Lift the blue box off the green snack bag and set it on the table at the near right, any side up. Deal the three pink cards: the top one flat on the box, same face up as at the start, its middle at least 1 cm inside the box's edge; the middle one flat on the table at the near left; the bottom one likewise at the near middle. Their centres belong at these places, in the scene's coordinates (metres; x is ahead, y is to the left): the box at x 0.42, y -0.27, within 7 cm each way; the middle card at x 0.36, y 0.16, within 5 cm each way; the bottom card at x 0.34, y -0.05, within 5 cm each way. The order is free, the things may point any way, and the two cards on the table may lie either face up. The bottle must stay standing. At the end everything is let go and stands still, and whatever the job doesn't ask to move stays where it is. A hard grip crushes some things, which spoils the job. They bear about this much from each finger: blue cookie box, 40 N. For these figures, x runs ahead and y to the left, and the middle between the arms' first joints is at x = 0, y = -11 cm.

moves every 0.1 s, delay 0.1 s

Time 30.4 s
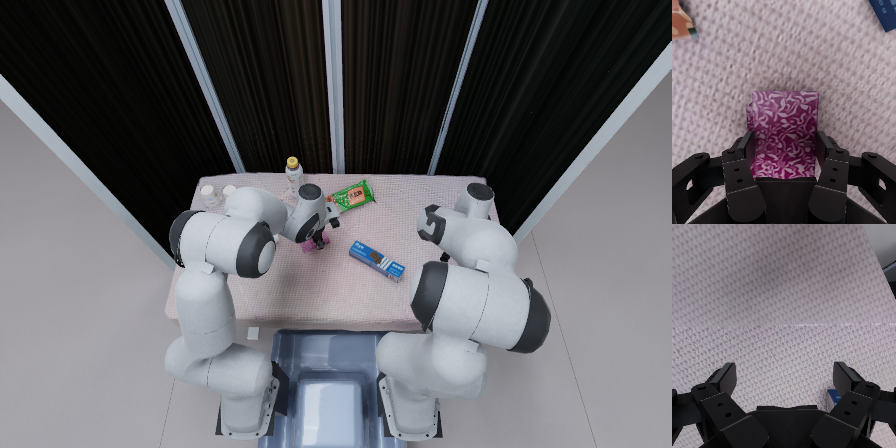C559 R592774388499600499447499415084e558644298 L482798414498600504536504407052e443659335

L580467469
L579473469
L574477472
L566481477502498501490
L560483481502498501490
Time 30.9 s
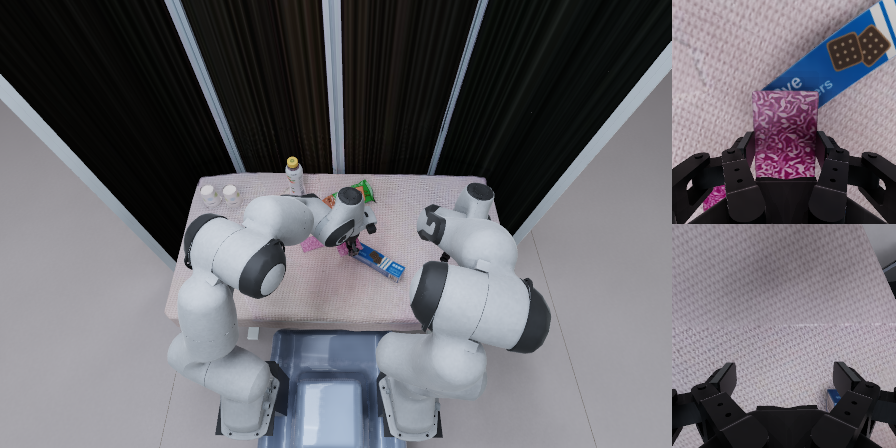C559 R592774388499600499447499415084e558644298 L512789401498600504534504406052e451657329

L552490485502498502490
L548496488502498502490
L537507492502498502490
L528515496502498502490
L515518500502498502490
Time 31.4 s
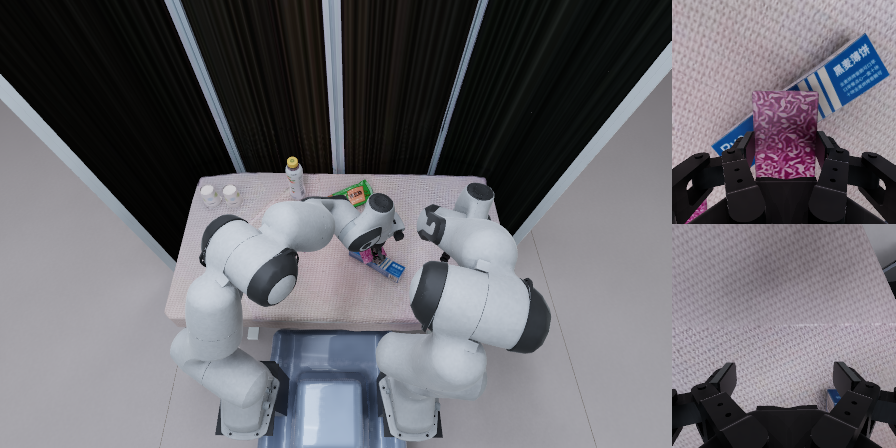C559 R592774388499600499447499415084e558644298 L530789394498600503535504406052e457659328

L507518504502499501490
L502513506503499501490
L501508508504499500490
L502503508505499500490
L502499508505499500490
